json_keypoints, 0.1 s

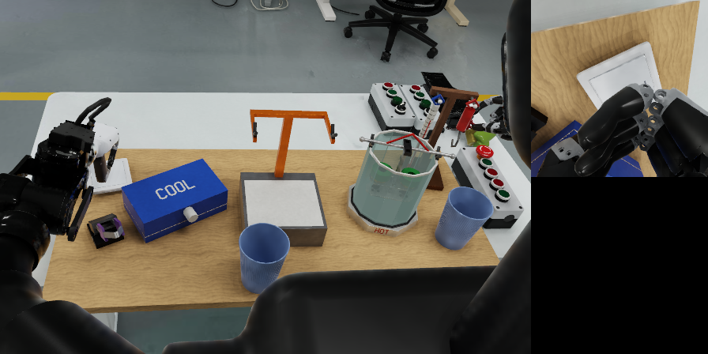R 584 -366 192, 35 92 -18, 94 -35 4, 37, tips -47 123 180, -51 182 196, -54 128 145, -73 134 134, -93 140 125. L 581 345 76, 18 -24 -95, 96 -17 22, 0, tips 35 119 188, 36 156 198, 41 122 149, 63 127 142, 84 130 134. Camera -116 200 742, 70 -16 -70, -12 -99 10
{"right": {"points": [541.6, -476.7, 213.9, 557.3, -356.5, 191.4, 610.4, -376.4, 193.5], "thumb": [-46.9, 123.2, 179.6], "index": [-50.9, 181.7, 196.4], "middle": [-53.8, 128.1, 145.0], "ring": [-73.1, 133.6, 134.2], "little": [-92.6, 139.5, 124.5]}, "left": {"points": [559.7, 373.4, 190.7, 590.6, 342.8, 78.4, 571.4, 346.3, 74.0], "thumb": [34.7, 118.8, 188.2], "index": [36.5, 156.1, 197.8], "middle": [41.3, 122.0, 148.7], "ring": [62.8, 126.8, 141.7], "little": [83.7, 130.4, 134.4]}}

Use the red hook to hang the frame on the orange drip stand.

{"right": {"points": [553.7, -457.9, 211.8, 583.3, -343.2, 190.0, 602.2, -349.6, 190.7], "thumb": [-46.4, 129.1, 177.4], "index": [-52.2, 171.3, 195.7]}, "left": {"points": [559.6, 373.4, 190.6, 590.5, 342.9, 78.3, 571.3, 346.3, 73.8], "thumb": [34.6, 118.8, 188.2]}}
